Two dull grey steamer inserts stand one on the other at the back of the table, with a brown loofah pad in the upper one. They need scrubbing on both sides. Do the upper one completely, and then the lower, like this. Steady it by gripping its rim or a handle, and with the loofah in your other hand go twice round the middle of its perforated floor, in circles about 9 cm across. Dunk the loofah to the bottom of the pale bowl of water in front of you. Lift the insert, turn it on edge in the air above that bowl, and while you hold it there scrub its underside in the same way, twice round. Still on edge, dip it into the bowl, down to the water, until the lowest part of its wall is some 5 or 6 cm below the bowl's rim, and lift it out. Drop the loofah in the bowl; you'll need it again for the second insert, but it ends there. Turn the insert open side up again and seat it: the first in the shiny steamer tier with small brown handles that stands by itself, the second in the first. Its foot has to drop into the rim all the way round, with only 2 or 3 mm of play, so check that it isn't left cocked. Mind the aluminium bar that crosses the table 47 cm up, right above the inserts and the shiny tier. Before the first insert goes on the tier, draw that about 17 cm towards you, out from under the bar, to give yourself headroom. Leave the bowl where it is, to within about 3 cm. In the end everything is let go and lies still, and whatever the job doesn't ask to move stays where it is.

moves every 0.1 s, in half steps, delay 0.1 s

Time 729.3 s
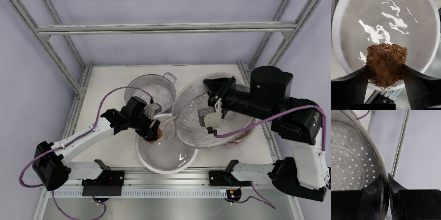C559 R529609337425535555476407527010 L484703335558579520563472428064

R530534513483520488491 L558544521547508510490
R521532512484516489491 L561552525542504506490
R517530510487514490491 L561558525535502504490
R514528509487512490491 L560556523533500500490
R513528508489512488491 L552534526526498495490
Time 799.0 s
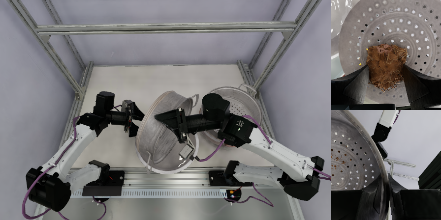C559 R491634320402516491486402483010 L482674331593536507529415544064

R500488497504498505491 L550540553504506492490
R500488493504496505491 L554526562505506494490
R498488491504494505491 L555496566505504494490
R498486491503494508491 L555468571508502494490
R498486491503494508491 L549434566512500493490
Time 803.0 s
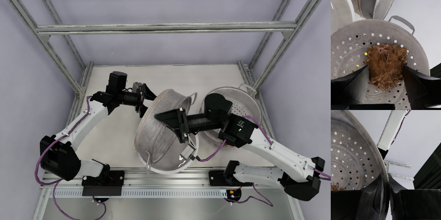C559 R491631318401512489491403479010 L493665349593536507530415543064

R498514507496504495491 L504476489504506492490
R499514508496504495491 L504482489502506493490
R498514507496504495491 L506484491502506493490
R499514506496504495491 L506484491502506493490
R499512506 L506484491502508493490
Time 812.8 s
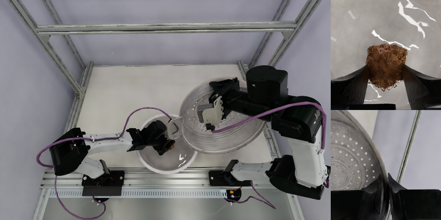C559 R534614339434545560474411538009 L498726332556577531554495416064

L498534517511494504490
L498534517511494504490
L498532517509494506490
L499526516511494504490
L498520517511494504490
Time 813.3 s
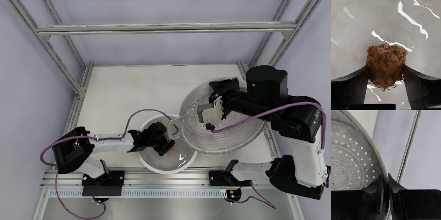C559 R534614339434545560474411538009 L498729332556576531554495416064

L496518515511494504490
L496516515509494506490
L496516515509494506490
L494518515508494507490
L494514512506494505490
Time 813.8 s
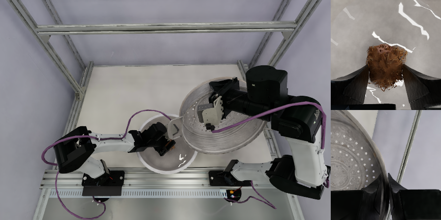C559 R534614339434545560474411538009 L498730333556576533554496416064

L494508509505496504490
L498502507
L501498504
hold
hold
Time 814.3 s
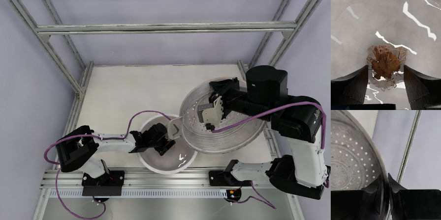C559 R534614339434545560474411538009 L498731334554576536556499417064

hold
hold
R508494504499506506492 L499502498500500500521
R519488508498512511492 L499500498500500500521
R535482516494524519492 L499500498500500500519
R546476521492534529492
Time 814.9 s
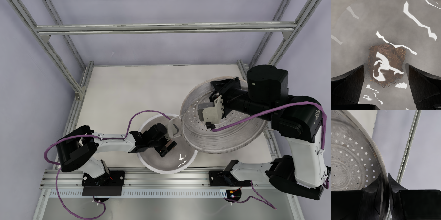C559 R537614341437545563477411539009 L498731334554576536556500417084

R551476522489538536492
R552480523488542541492
R552486523487542542492
R552488519489542546492
R550494517489540546492 L500486500
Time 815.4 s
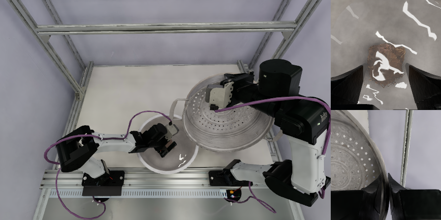C559 R548611346448539576501411547009 L497731334554576536556500417084

R549502518489540546492 L500472500
R546510518488540547492 L500454500
R543514520488538547492 L500434500
R540518517490538550492 L499412498
R542518516493538550492 L495400496
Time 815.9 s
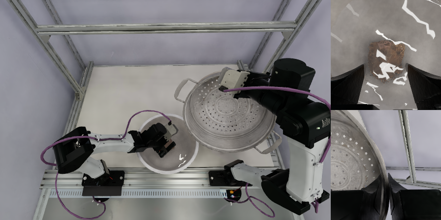C559 R561613350465535587531417546009 L496728333553577536556500417084

R541520512494538552492 L484400489
R540518507497538552492 L474406485
R540518507498536554492 L468410481
R539522506501536554492 L467412480
R539524506502536556492 L467418480
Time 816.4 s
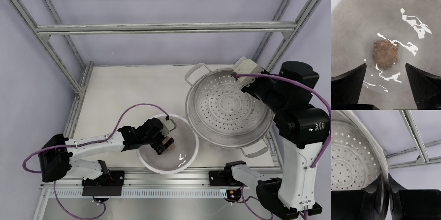C559 R573618351484534593560429537009 L494712332556574537555500417084

R535526504504536555492 L468422481
R531526502505534556492 L475446486
R532528503507534557492 L481466492
R534530505509536558492 L488480494
R532534506510536557492 L493482498
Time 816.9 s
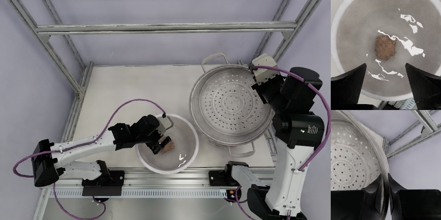C559 R587626350505535594583446515009 L491704329554576536555500417084

R529534506511534559492 L497478500
R528538507513534558492 L500476500
R530540507513536558492 L501478502
R529544508513534558492 L501482502
R530550510514534559492 L500490500
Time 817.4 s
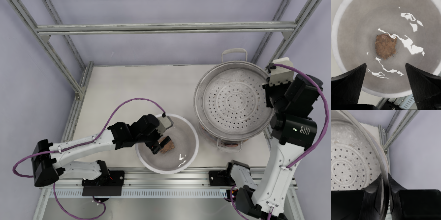C559 R598635349523538590594466491009 L490701329554576536556500417084

R530556510514536559492
R527564512513534558492
R522568513513532558492
R511550514514524549492
R506554515512520546492
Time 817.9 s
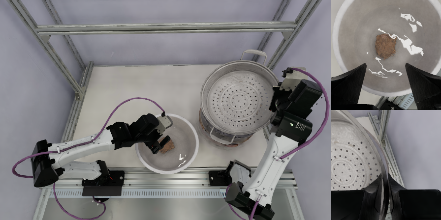C559 R609649347536546581593486467009 L490701329554576536556500417084

R503560520511518544492
R506574521509518546492
R503580520504516545492
R497570522503512540492
R489556526505508536492
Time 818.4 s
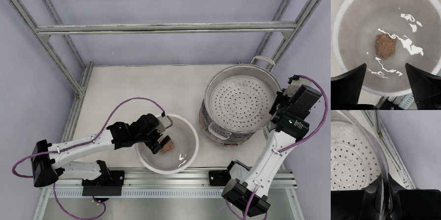C559 R613660347538553576590496457009 L490701329554576536556500417084

R487544522507506532492
R484540519506506531492
R483536518506506528492
R479534518506504528492
R478534517504504529492
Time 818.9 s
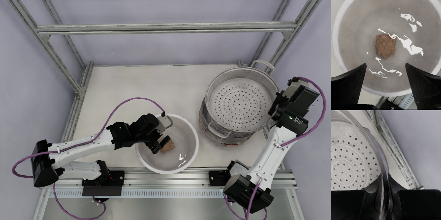C559 R615666349537558573589499455009 L490701329554576536556500417084

R479534516504504529492
R478534514504504529492
R477534512504504529492
R474528512505504526492
R474522512506504525492
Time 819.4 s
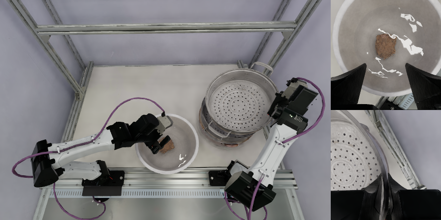C559 R615669349536561571589500455009 L490701329554576536556500417084

R473520510508504524492
R474518509508504524492
R474518509508504524492
R476514508508504524492
R477506510510502520492
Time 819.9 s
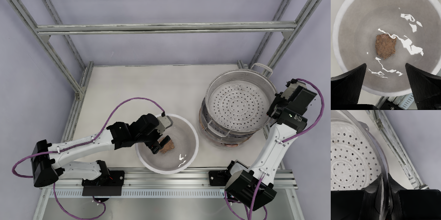C559 R615672350535563570589503454009 L490701329554576536556500417084

R482500509509502516492
R485498506506500511492
R492496503504500505492
R497496500
R500496497
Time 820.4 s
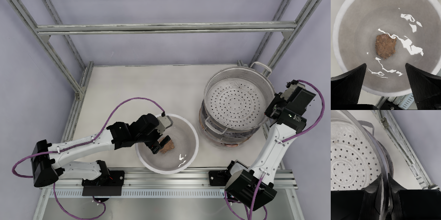C559 R612673351530563572587512453009 L490701329554576536556500417084

R500496497
R500496497
R502508496497500500492
R504518492494502502492
R507532492491504504492
R507544492488502507492
R508552494484502509492
R508556497483502510492
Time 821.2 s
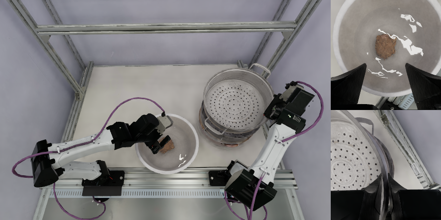C559 R612676350529565570587513452009 L490701329554576536556500417084

R506556498483502510492
R506556498483502510492
R505548496484502509492
R506544498486502508492
R505534496488502507492
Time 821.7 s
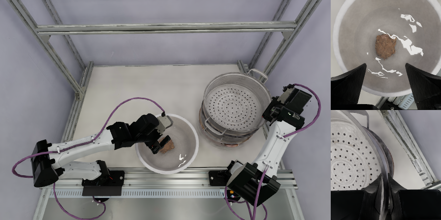C559 R612682350526571566586514451009 L490701329554576536556500417084

R505534496488500507492
R504534495488500507492
R504536495488502507492
R504536495486502508492
R504538495486500508492
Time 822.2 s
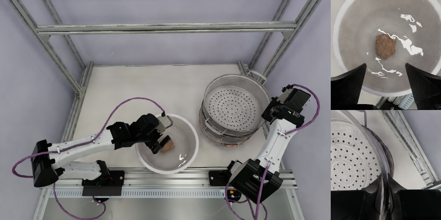C559 R613685351524573564586515451009 L490701329554576536556500417084

R504536495486500508492
R502530493488500507492
R501524492491500504492
R500520490491500504492
R498520491491500504492
